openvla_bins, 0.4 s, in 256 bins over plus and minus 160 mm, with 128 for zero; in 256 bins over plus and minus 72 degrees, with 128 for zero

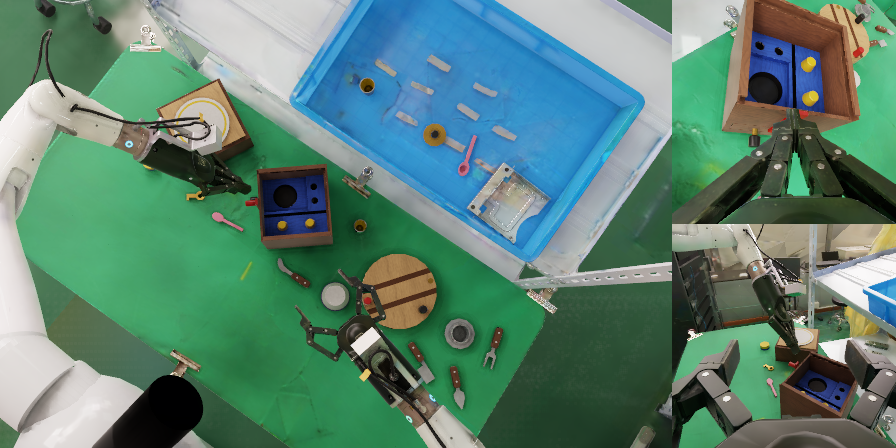R -35 110 1159, -65 -73 23, 76 -64 12, 93. L -194 -75 1402, 74 33 59, 8 83 -56, 0. Camera 1539, 0 -16 -99

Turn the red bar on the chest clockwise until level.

128 128 128 128 128 128 255 127 133 143 128 128 128 0
